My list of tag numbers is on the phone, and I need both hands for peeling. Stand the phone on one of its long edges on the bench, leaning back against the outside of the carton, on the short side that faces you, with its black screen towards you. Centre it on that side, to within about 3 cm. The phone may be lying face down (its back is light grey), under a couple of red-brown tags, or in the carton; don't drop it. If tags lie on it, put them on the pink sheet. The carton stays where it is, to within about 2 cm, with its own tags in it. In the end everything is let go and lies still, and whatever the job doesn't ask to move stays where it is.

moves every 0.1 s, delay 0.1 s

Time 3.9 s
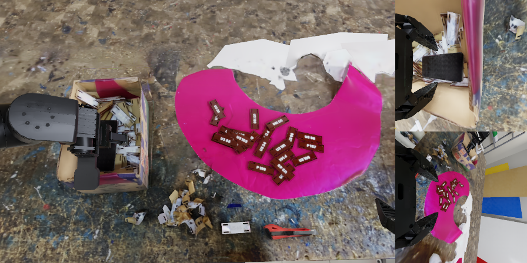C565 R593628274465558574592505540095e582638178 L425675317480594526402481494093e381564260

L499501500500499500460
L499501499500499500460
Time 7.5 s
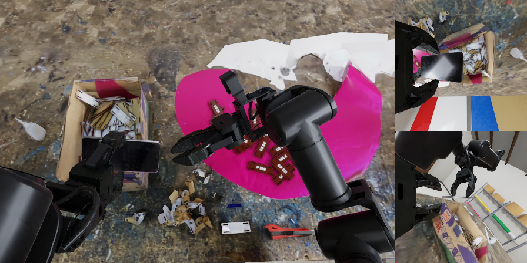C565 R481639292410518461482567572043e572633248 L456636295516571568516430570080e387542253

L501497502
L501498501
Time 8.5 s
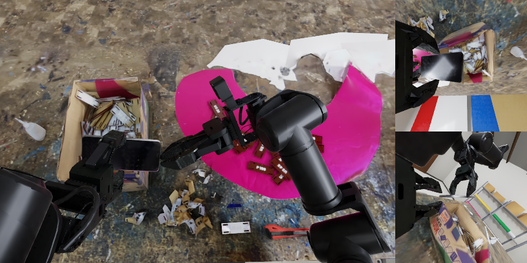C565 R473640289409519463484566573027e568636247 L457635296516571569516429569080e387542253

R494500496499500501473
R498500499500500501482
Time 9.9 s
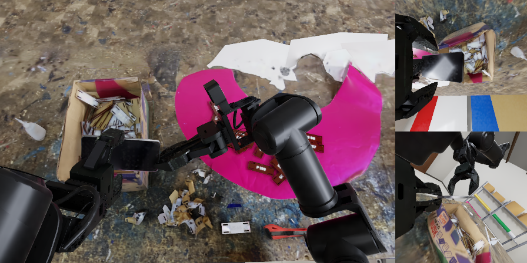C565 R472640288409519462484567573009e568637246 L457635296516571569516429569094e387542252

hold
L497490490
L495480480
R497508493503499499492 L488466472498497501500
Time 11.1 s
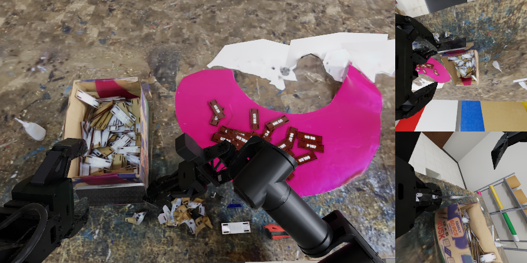C565 R460672272415549479495533594009e572645229 L446619281505579561508439579094e379533234

R490524488506502497492
R495511495503501498492
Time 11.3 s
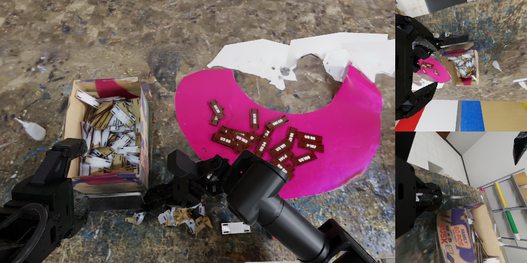C565 R458677270416552483498528596009e571646226 L446619281505579561508439579094e379533234

R498503497
hold
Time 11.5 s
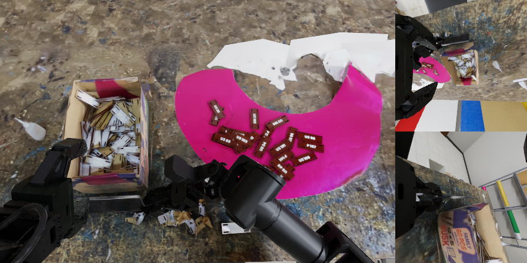C565 R458678269417553483498528596009e571646225 L446619281505579561508439579094e379533234

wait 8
R499505507
R498511515
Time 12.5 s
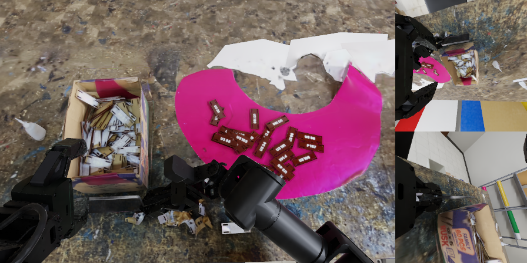C565 R457678270417552483497527596009e571646226 L446619281505579561508439579094e379533234

R499514516
R499512514
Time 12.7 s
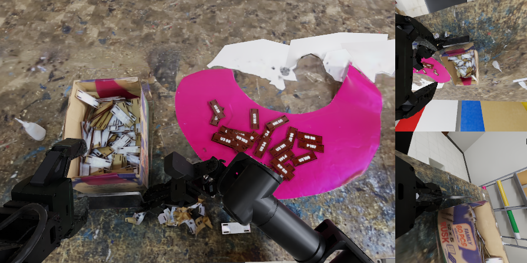C565 R457681274417553483498527596009e570646227 L446619281505579561508439579094e379533234

R499510509
R500509507
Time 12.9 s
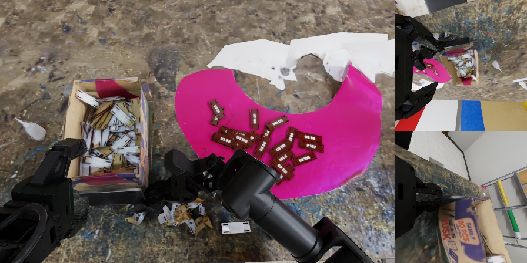C565 R457683276417553483498527596009e569646228 L446619281505579561508439579094e379533234

R500505503
R500502502
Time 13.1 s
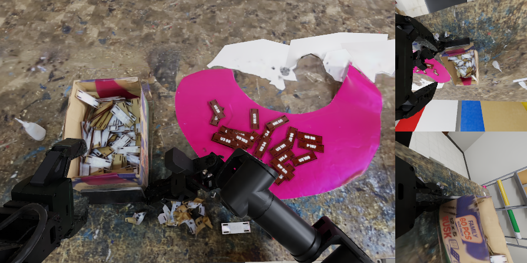C565 R457684276417552482497528596009e569646229 L446619281505579561508439579094e379533234

R501501502
R501501501
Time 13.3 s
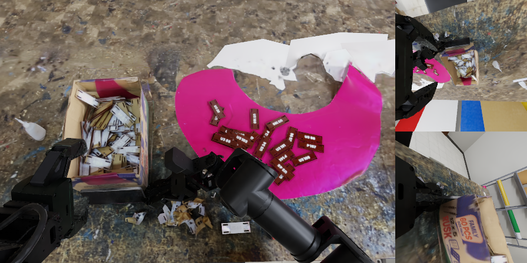C565 R457684276417552482497528596009e569646229 L446619281505579561508439579094e379533234

R501501501
R501501501
R501501501
R501501501
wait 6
R500501501500501500514
R500501501500501500506
hold
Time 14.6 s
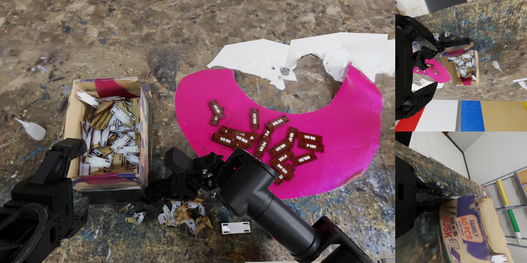C565 R457685277417552483498528596014e569646229 L446619281505579561508439579094e379533234

hold
hold
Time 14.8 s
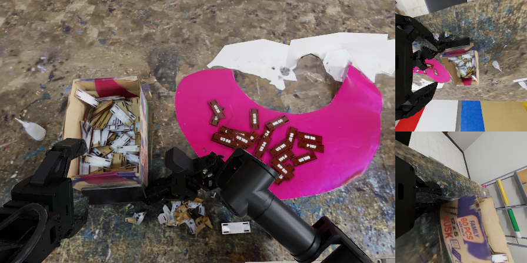C565 R457685277417552483498528596014e569646229 L446619281505579561508439579094e379533234

hold
R508495501
R516490503
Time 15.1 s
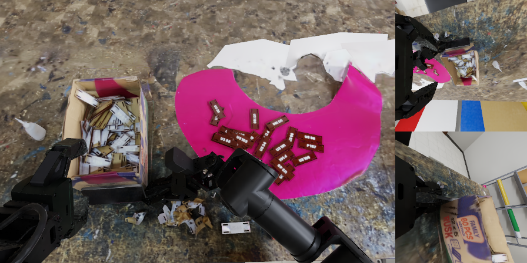C565 R458684277416552484498527596014e570645229 L446619281505579561508439579094e379533234

R523486504
R525485503
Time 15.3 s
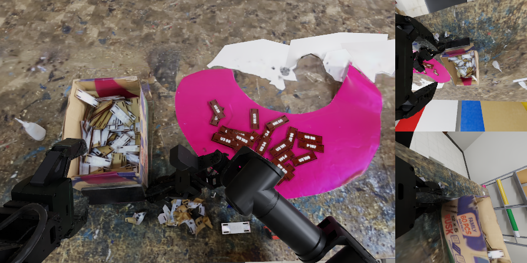C565 R462681278416552484498527596014e572644228 L446619281505579561508439579094e379533234

R528479500500499500526
R530475496500499500526
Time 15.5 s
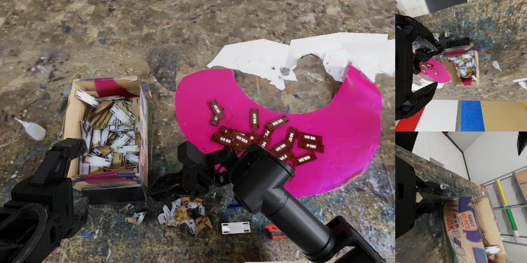C565 R467677278416552483498527596019e576643228 L446619281505579561508439579094e379533234

R526479495500500499520
R520484495500500499508
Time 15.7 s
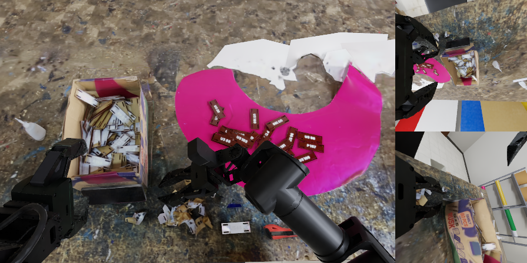C565 R473672278416552484498527596038e580641227 L446619281505579561508439579094e379533234

R510491495
R504498498
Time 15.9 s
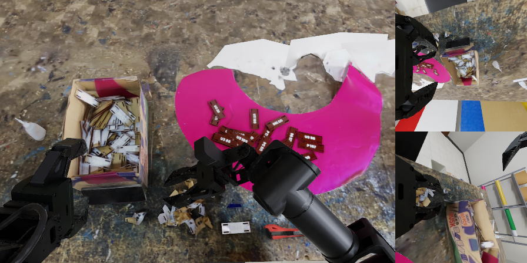C565 R475669278416553484498526596039e582640226 L446619281505579561508439579094e379533234

R501501497
R501501497
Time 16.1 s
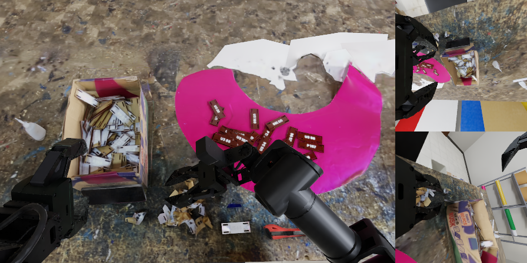C565 R475670277417553484498527596039e582640226 L446619281505579561508439579094e379533234

R501501497
R500500497
R500500498
hold
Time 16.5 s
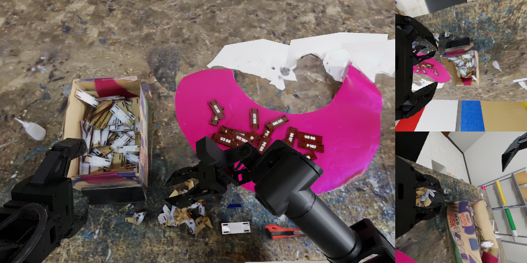C565 R475670277417553484498527596039e582640226 L446619281505579561508439579094e379533234

hold
hold
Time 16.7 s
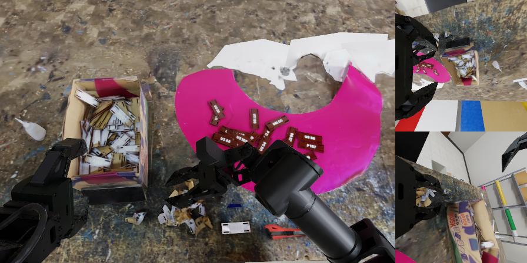C565 R475670277417553483498527596039e582640226 L446619281505579561508439579094e379533234

hold
hold
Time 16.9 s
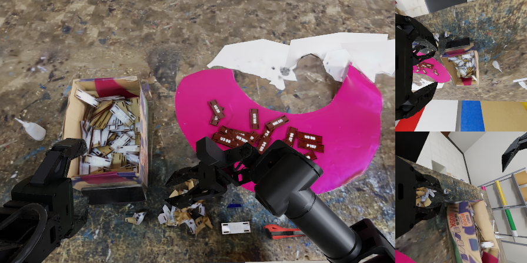C565 R475670277417553483498527596039e582640226 L446619281505579561508439579094e379533234

hold
hold
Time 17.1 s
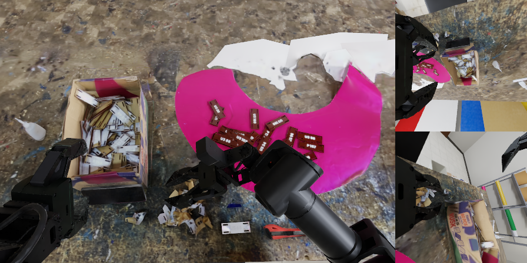C565 R475670277417553483498527596039e582640226 L446619281505579561508439579094e379533234

hold
hold
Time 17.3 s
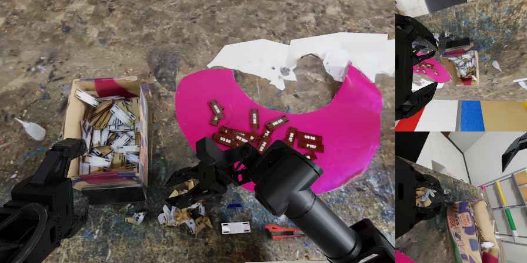C565 R475670277417553483498527596039e582640226 L446619281505579561508439579094e379533234

hold
hold
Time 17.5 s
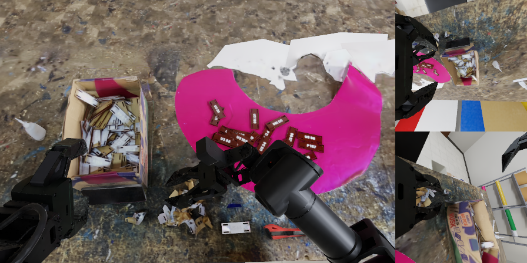C565 R475670277417553483498527596039e582640226 L446619281505579561508439579094e379533234

done
